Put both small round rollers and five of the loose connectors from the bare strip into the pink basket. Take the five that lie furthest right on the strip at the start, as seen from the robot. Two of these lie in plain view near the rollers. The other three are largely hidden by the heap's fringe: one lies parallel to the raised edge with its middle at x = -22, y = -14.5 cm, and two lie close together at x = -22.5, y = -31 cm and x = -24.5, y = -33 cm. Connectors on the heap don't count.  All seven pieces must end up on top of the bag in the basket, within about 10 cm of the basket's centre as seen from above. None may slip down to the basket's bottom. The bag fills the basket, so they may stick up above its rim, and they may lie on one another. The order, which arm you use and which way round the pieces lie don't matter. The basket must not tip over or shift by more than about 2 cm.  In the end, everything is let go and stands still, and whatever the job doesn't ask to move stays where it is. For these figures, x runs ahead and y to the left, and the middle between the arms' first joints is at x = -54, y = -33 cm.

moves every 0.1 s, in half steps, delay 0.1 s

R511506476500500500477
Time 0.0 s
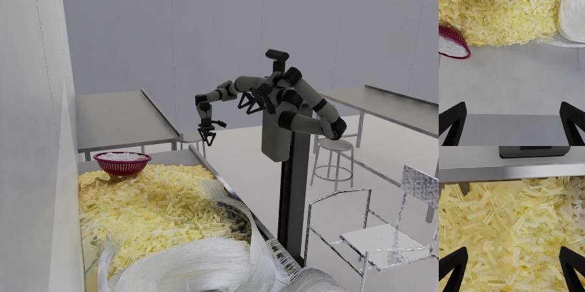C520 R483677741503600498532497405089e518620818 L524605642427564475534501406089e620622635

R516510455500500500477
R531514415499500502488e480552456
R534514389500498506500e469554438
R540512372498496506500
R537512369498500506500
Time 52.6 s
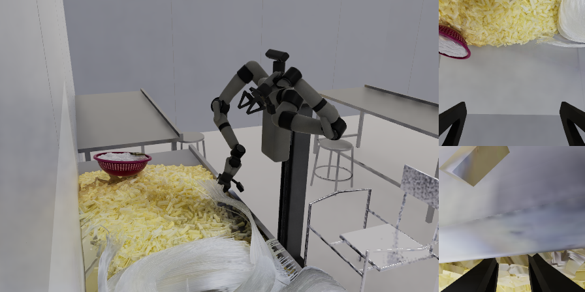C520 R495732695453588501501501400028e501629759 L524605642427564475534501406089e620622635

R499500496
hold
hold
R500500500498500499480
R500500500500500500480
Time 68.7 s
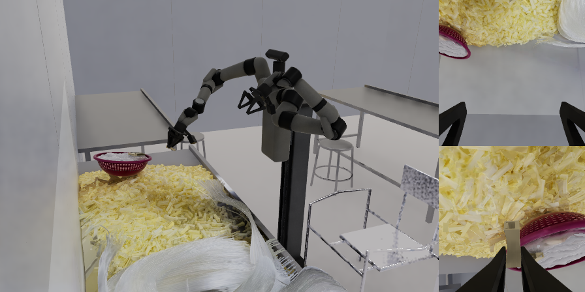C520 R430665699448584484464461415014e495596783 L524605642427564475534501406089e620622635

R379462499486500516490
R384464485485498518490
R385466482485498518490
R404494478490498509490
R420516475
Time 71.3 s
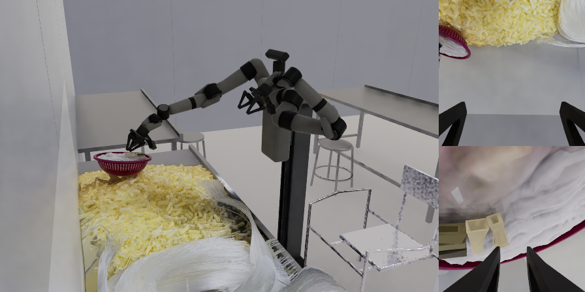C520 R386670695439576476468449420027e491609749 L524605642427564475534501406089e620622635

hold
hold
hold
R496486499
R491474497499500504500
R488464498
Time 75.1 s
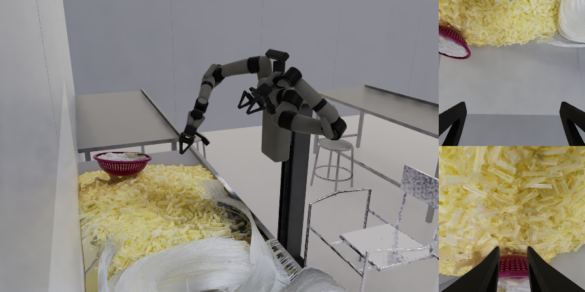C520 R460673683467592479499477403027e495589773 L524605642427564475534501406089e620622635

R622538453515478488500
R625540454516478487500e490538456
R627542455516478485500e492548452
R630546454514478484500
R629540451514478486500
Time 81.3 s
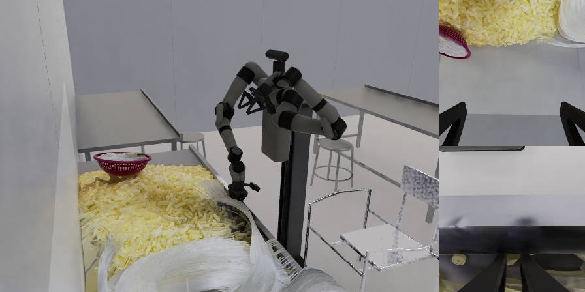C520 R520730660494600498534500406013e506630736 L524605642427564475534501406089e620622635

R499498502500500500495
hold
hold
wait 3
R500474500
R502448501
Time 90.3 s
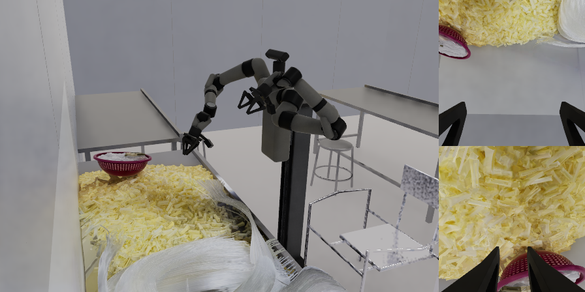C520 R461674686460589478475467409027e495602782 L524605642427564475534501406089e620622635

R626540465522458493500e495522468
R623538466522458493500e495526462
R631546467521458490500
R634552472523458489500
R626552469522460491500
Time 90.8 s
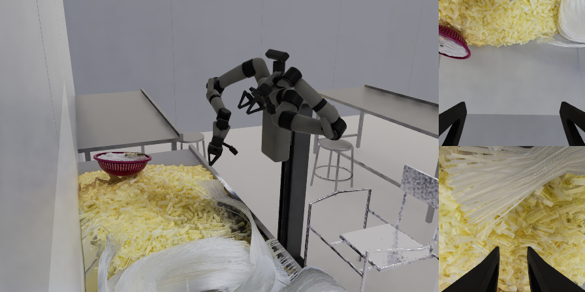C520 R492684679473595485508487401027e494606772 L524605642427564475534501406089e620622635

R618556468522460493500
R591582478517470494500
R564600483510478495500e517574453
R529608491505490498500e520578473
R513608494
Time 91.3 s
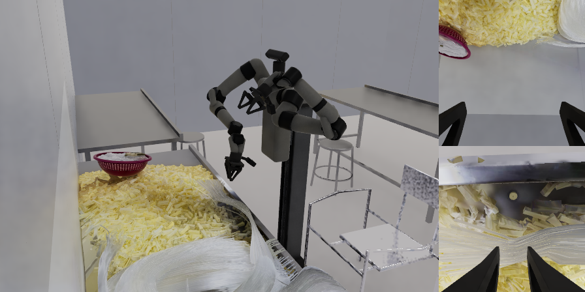C520 R513706675479598494533501405027e496618757 L524605642427564475534501406089e620622635

R503586491
R503564491
R508532490
R509512493
R509504493
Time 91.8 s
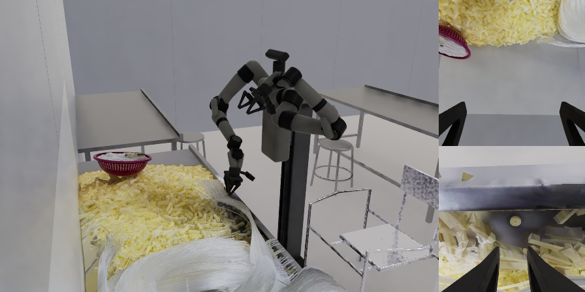C520 R512719674479598495532502405027e499627755 L524605642427564475534501406089e620622635

R508504495
R508504496
R508504496
R505502498
hold
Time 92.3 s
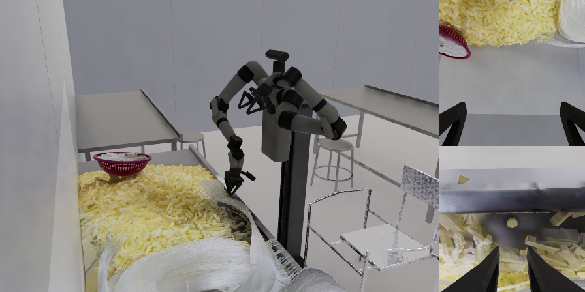C520 R513719673480598494533501406027e499628754 L524605642427564475534501406089e620622635

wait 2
R496522499
R492544499
R493550502
R498544499
R499534496
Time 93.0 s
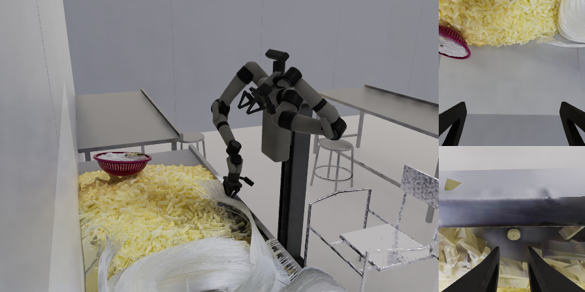C520 R511728673480598494533501406027e501631752 L524605642427564475534501406089e620622635

R499528497
R499520497
R499516497
R499508496
hold
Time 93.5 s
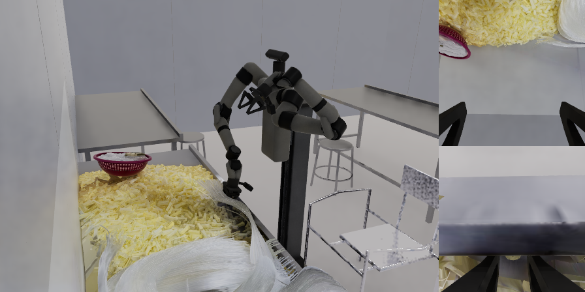C520 R510733673480598494534501406027e503634751 L524605642427564475534501406089e620622635

hold
hold
R501500498498500499480
R501500498498500499480
R500500500500500500492
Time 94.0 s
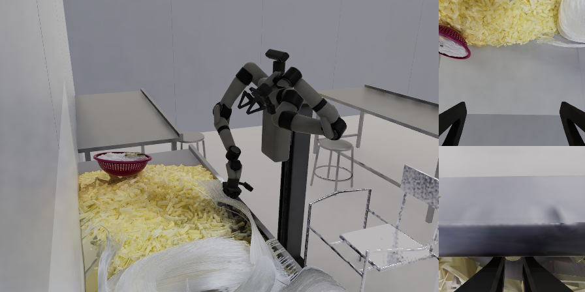C520 R510733672481598493534500406014e503634751 L524605642427564475534501406089e620622635

R499500502500500500495
R499500502500500500495
R499500502500500500495
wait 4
R504476501
R508454503
R507418505
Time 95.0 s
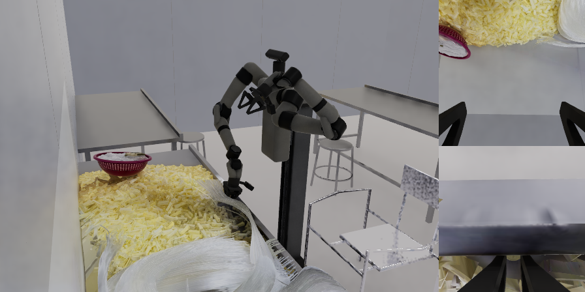C520 R513729672482598492535498406013e502632752 L524605642427564475534501406089e620622635

R503400510
R500380511
R495372513
R461372513500508506490e476438542
R430380517498512510490e482438551
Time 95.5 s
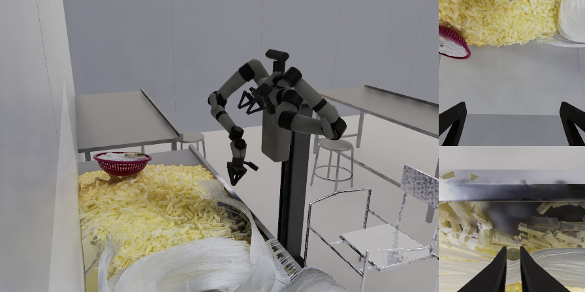C520 R516703673482598491535498406013e496620758 L524605642427564475534501406089e620622635

R396416528496518516490
R378442532493520519490
R369454531491520518490
R365450525489520517490
R366452523491518518490
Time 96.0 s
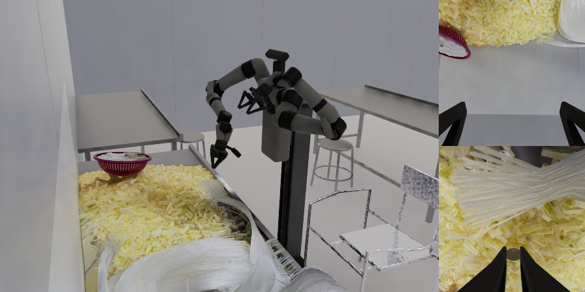C520 R486683679467594488520495402013e493607771 L524605642427564475534501406089e620622635

R365456525491520518490
R364456527491520518490e502488529
R365452525491520520490e502494524
R371458526489520517490
R376468529491518514490
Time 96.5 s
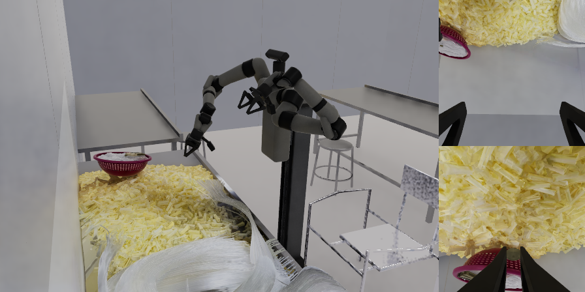C520 R455672683451586487506488401013e493603777 L524605642427564475534501406089e620622635

R373464528490518516490
R370456525489520517490
R375458522490518516490
R376454519490518516490
R381462512490518516490e491520467
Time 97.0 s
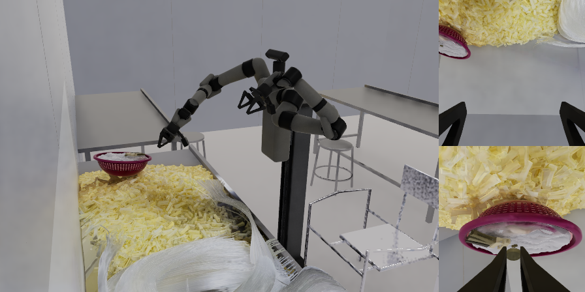C520 R422663691438578490491480403013e492602775 L524605642427564475534501406089e620622635

R385474505490516516490e491526454
R407504494493508508490
R423526485
R434534476
R437532469
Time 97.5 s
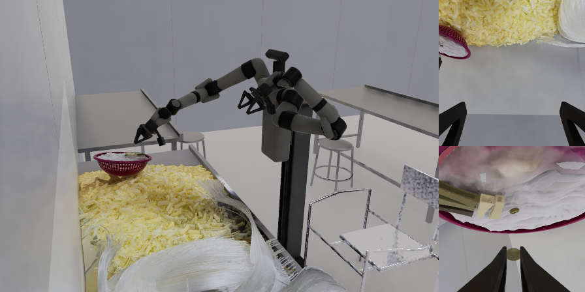C520 R394660693430571493484474405013e491606761 L524605642427564475534501406089e620622635

R469536469499498496490
R503540469500496494490
R517534470499496496490
R517540489500498494490
R509530505
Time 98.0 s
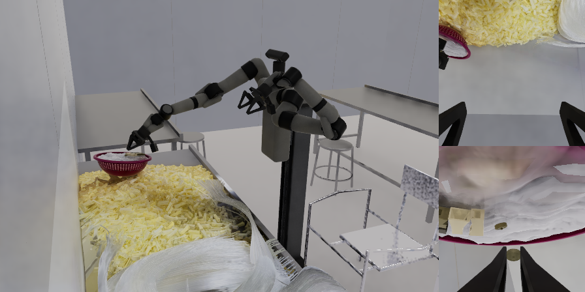C520 R389669688432573492485475405013e492607742 L524605642427564475534501406089e620622635

R504516508
hold
R497496501
R497496501
R497496501
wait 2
R499500502500500500517
R500500500500500500517
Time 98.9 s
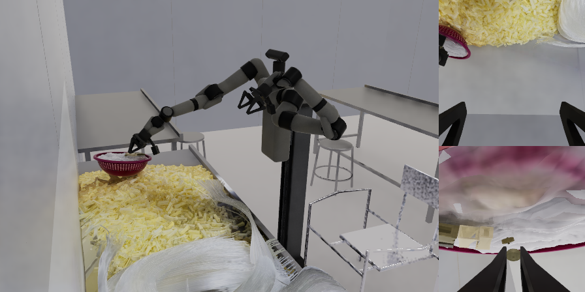C520 R389671689433574492484475404015e492608742 L524605642427564475534501406089e620622635

R498500499500500500514
R498500499
hold
R506506496
R503504497
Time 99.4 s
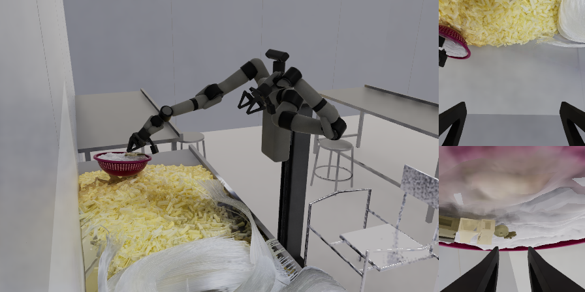C520 R388670690432573493483475405028e492608742 L524605642427564475534501406089e620622635

R496486499499500502500
R490472498499502504500
R487460495498500506500
R482452496497500508500
R487466500
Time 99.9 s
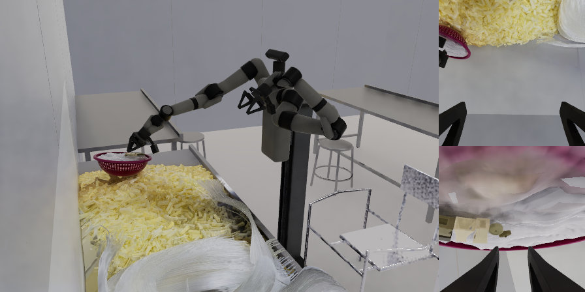C520 R388668689432573492484475405028e492607742 L524605642427564475534501406089e620622635

R494482500
R496490501
R496490499
R497490497
R494488498
R494490498
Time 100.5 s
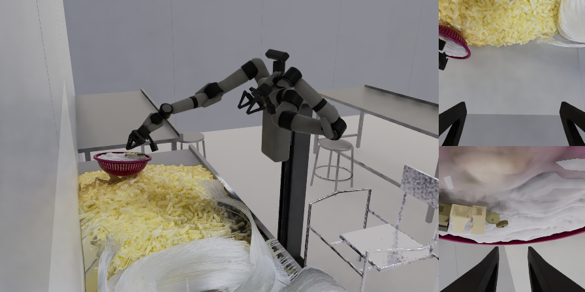C520 R387666689431572492484474405028e492606742 L524605642427564475534501406089e620622635

R499494497
hold
hold
hold
hold
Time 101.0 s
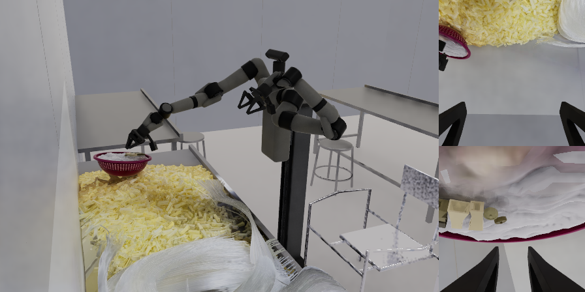C520 R387665689431572491485474405028e492606743 L524605642427564475534501406089e620622635

R509484499499500504500
R517486506499502502500
R522474521499502502500
R533466538494508498500
R548470539491510490500e493490608
R555476535480516480500e497496597
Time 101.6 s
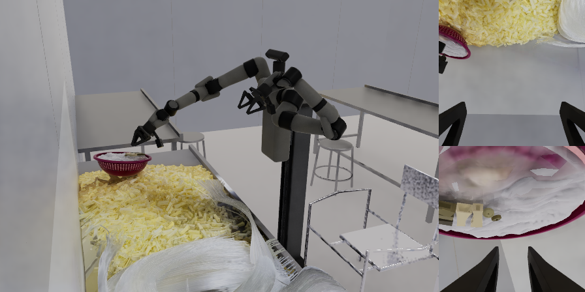C520 R396659688432572487485469406028e491601756 L524605642427564475534501406089e620622635

R562484529469520468500
R568498529468520461500
R569498527468520461500
R566496524469518463500
R562498523470518466500
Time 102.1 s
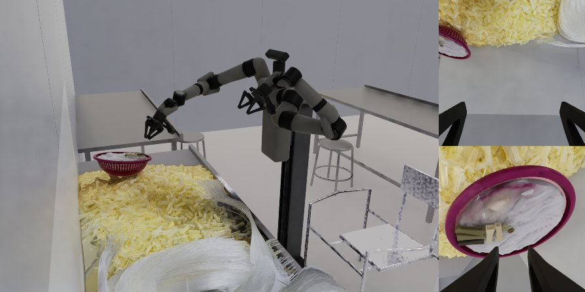C520 R413652690450582473461451422028e492599776 L524605642427564475534501406089e620622635

R547504522478514473500
R536508517484510479500
R517508511491506488500e504516518
R504508506e502514507
R502514507
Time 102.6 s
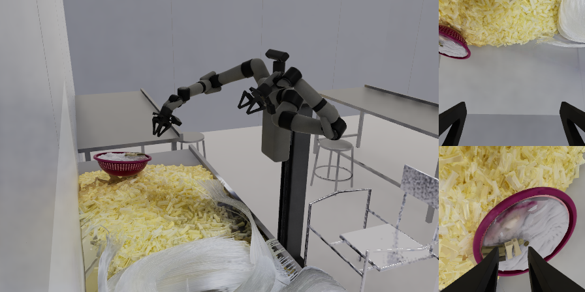C520 R422650692461584462447446435028e494600785 L524605642427564475534501406089e620622635

R504514506
R504512506
R504512506
R503510503
R501506503
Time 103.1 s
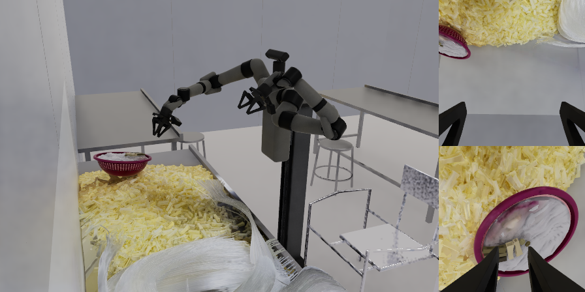C520 R422651693462585462446447435028e494601785 L524605642427564475534501406089e620622635

hold
hold
hold
hold
hold
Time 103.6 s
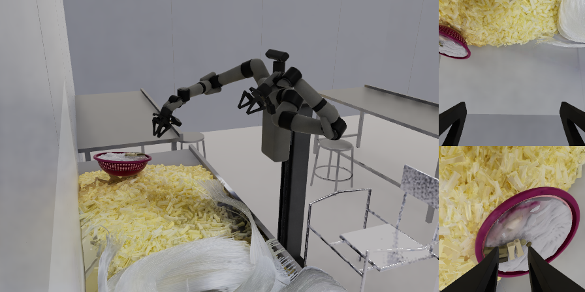C520 R422651693463585463446447435028e494601785 L524605642427564475534501406089e620622635

hold
hold
hold
hold
hold
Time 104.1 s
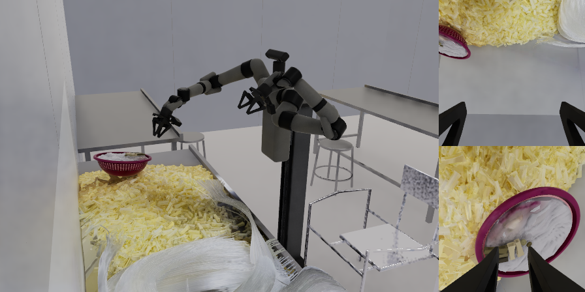C520 R422651693463585463446447435028e494601785 L524605642427564475534501406089e620622635

hold
hold
hold
hold
hold
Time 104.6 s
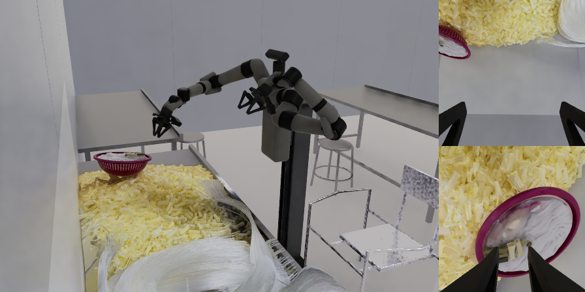C520 R422651693463585463446447435028e494601785 L524605642427564475534501406089e620622635

done
